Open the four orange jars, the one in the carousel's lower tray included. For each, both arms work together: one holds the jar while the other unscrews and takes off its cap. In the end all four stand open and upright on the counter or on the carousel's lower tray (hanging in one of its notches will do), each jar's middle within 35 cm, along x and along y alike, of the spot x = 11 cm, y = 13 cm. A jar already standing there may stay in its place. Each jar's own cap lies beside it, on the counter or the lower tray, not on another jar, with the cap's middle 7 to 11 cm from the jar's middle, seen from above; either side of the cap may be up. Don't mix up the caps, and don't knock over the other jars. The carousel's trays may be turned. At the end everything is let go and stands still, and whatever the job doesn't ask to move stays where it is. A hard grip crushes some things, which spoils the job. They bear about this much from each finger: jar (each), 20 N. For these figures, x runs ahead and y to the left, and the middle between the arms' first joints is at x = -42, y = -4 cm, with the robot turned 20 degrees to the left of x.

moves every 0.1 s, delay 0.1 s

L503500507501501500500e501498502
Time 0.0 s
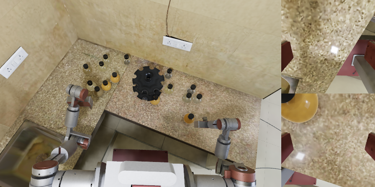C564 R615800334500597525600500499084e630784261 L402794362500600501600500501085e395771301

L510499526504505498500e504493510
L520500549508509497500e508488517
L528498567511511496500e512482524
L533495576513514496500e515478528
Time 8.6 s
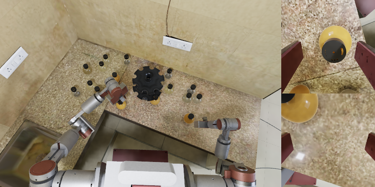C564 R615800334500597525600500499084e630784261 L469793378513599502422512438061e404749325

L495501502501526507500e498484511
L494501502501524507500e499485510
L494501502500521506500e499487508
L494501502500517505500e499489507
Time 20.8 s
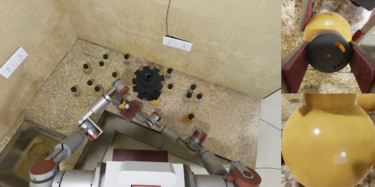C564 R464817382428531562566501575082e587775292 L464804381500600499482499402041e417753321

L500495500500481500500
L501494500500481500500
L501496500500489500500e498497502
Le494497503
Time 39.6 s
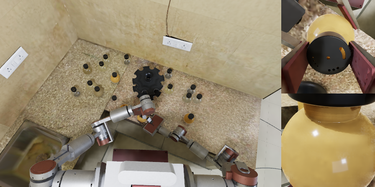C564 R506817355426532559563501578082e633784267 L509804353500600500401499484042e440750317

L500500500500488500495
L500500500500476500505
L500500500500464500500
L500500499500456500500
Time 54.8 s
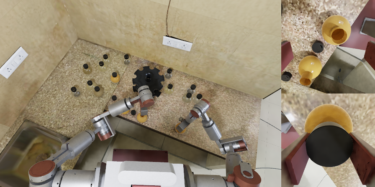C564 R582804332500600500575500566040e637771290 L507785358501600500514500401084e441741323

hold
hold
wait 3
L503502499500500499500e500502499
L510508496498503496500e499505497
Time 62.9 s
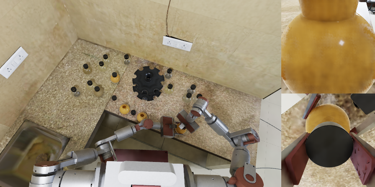C564 R582802332500600500439500580040e649757299 L584817332595531498498500400080e445771292

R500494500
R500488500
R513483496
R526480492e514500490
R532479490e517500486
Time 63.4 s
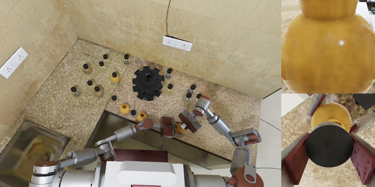C564 R587795331500600500439500579040e652756299 L584817332595531498498500400080e445771292

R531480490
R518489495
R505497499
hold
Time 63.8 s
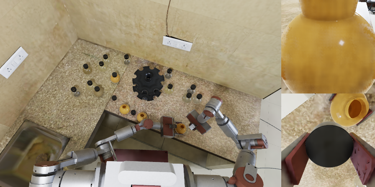C564 R596790328501600500440500580040e657756293 L584817332595531498498500400080e445771292

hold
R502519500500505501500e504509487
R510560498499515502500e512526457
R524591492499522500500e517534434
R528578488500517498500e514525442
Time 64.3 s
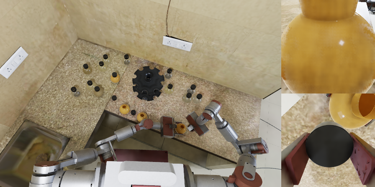C564 R599811327499600500455499589040e659761284 L584817332595531498498500400080e445771292

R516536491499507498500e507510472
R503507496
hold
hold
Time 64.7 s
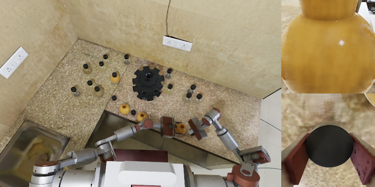C564 R604820325501600500461500592040e662766273 L584817332595531498498500400080e445771292

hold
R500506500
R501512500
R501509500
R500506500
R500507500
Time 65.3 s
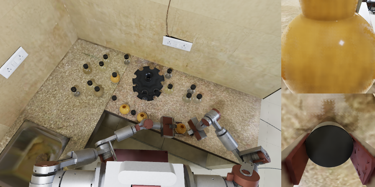C564 R604824325501600500461501592040e662767272 L584817332595531498498500400080e445771292

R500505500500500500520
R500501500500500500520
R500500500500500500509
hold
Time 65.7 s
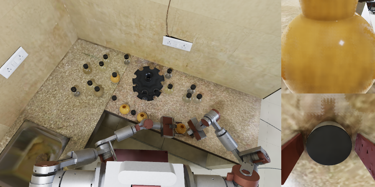C564 R604825325501600500461501592059e662767272 L584817332595531498498500400080e445771292

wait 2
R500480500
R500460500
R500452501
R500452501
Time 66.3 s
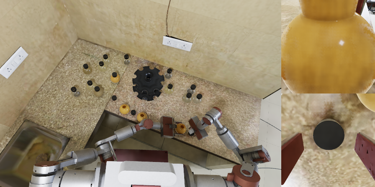C564 R604812325501600499461501592059e661764276 L584817332595531498498500400080e445771292

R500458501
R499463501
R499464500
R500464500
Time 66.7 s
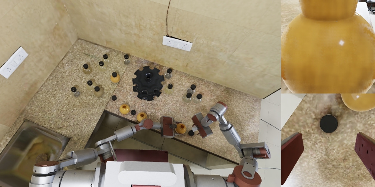C564 R604795325501600499462501592059e661761284 L584817332595531498498500400080e445771292

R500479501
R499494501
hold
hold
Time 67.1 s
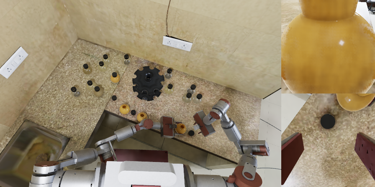C564 R604790325501600500462500592059e659759288 L584817332595531498498500400080e445771292

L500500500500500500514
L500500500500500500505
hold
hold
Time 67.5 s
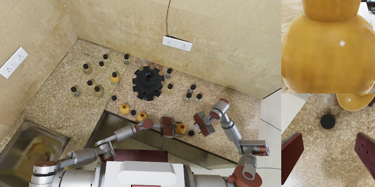C564 R604790325501600500462500592059e659759288 L584817332595531498498500400084e443772292

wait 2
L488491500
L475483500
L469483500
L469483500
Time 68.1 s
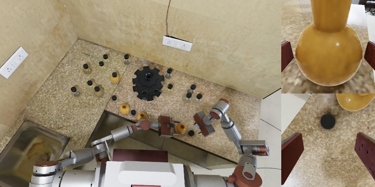C564 R604790325501600500462501592059e659759288 L576811332595531498498499400084e435774292

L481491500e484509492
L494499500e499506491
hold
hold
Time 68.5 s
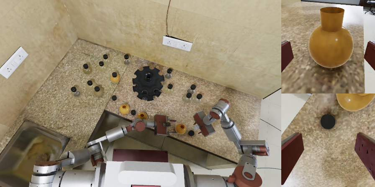C564 R604790325501600500462501592059e659759288 L571809333595531499499500400084e429777291

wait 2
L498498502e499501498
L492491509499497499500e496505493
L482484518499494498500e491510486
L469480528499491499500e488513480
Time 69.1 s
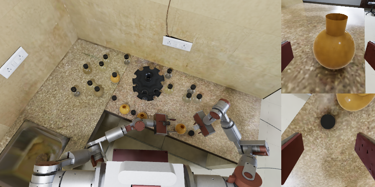C564 R604790325501600500462501592059e659759288 L568804337596529502503499400084e427779288

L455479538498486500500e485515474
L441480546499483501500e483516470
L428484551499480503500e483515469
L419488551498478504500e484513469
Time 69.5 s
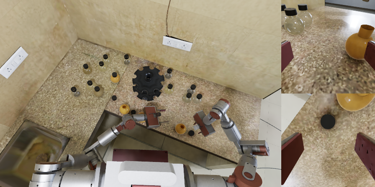C564 R604790325501600500462501592059e659759288 L545795356592531524527496404084e421785278

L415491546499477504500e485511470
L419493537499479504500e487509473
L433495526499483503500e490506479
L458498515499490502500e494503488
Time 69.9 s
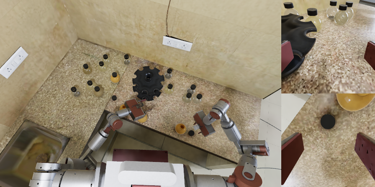C564 R604790325501600500462501592059e659759288 L512792374579536550555497416084e416788268

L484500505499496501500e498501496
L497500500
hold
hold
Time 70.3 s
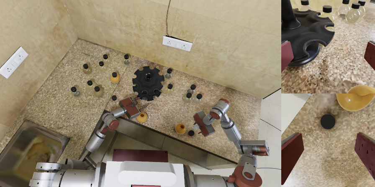C564 R604790325501600500462501592059e659759288 L508792375577537552558496418084e415789266

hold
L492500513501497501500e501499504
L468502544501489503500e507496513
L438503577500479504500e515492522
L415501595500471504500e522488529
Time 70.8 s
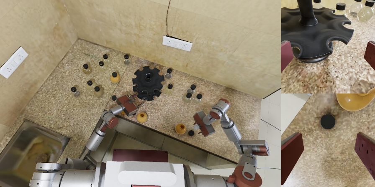C564 R604790325501600500462501592059e659759288 L495794392565540564570499429084e418787270

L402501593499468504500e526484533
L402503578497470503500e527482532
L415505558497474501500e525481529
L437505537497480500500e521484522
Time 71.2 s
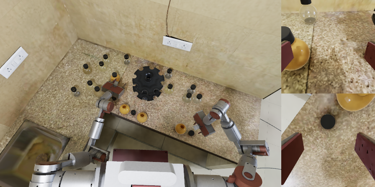C564 R604790325501600500462501592059e659759288 L455796427530545584594501466084e427781281

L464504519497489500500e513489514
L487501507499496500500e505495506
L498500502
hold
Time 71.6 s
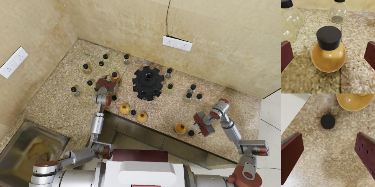C564 R604790325501600500462501592059e659759288 L446797432522547586597500475084e432778286

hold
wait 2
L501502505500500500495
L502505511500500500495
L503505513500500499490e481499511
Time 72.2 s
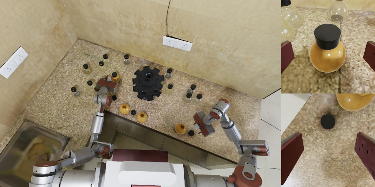C564 R604790325501600500462501592059e659759288 L447798434522547585597500475081e430777287

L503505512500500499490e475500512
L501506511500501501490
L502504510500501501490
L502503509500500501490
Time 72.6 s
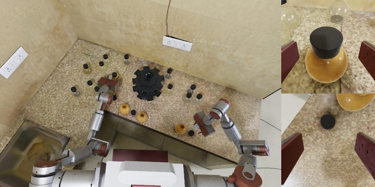C564 R604790325501600500462501592059e659759288 L449801438523547585597499475067e424776292

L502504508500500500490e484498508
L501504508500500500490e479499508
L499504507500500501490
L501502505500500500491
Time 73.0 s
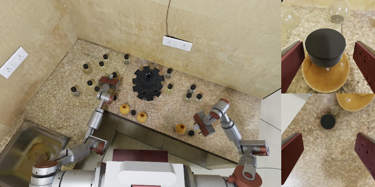C564 R604790325501600500462501592059e659759288 L450802441522547585597499475053e420775295

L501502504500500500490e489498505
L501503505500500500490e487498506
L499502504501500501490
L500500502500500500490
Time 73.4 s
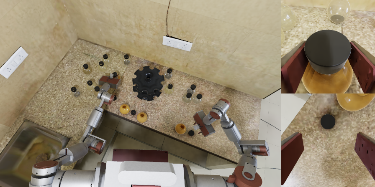C564 R604790325501600500462501592059e659759288 L450803443522547585597499475041e418774297

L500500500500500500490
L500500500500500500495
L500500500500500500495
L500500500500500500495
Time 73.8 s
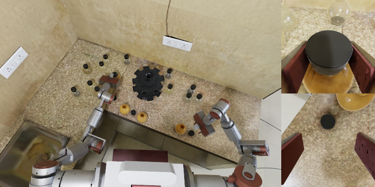C564 R604790325501600500462501592059e659759288 L450803443522547586597499475041e418774298

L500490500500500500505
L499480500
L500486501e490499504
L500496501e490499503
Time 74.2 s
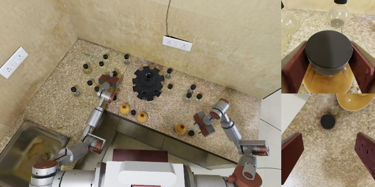C564 R604790325501600500462501592059e659759288 L450797444523546586597498475041e417774298

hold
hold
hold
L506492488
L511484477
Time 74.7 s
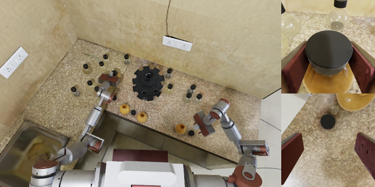C564 R604790325501600500462501592059e659759288 L450796442522547586597500475041e415775297

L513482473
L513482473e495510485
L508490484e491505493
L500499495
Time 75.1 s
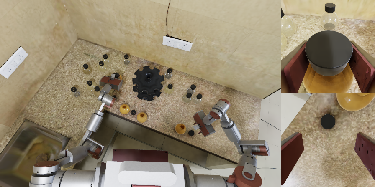C564 R604790325501600500462501592059e659759288 L456789432523546586597499475041e416778292

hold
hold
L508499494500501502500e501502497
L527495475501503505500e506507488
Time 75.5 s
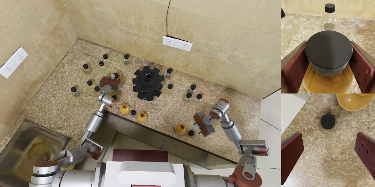C564 R604790325501600500462501592059e659759288 L456790431522547585597500475041e416779290

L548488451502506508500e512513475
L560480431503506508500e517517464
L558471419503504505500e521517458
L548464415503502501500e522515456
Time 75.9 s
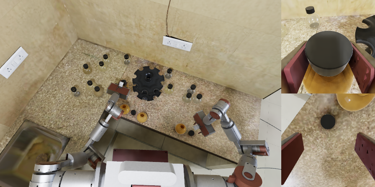C564 R604790325501600500462501592059e659759288 L477780404524545586594512468041e421784278

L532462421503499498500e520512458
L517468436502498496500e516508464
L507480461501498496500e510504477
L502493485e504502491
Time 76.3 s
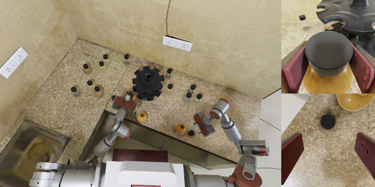C564 R604790325501600500462501592059e659759288 L486767378524541588595508470041e427788265

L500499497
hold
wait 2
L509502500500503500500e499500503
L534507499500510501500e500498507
